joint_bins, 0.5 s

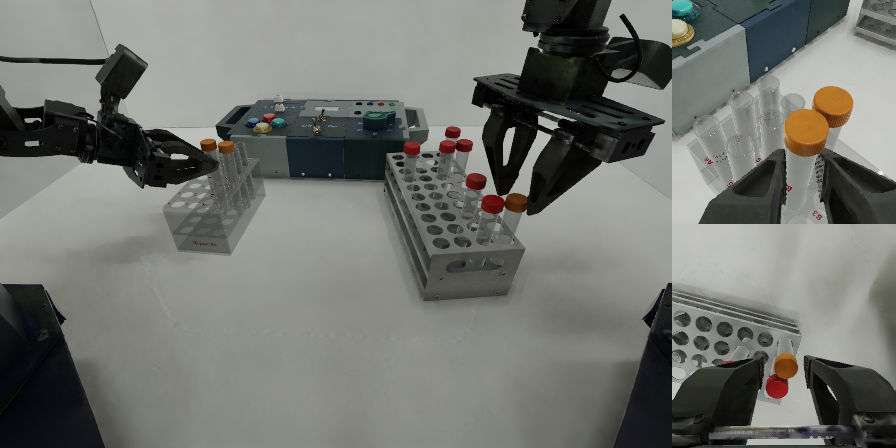R joints 36 -12 54 -2 50 108, 177 -168 129, -1 0 -100, -94 -34 1, 33. L joints 12 19 60 70 -59 -12, 319 197 99, 54 -71 -45, -79 -61 2, 15. Camera -117 8 313, 80 2 -60, 1 -100 -2

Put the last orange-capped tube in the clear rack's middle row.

128 129 128 128 128 128 34 126 125 128 129 133 125 114
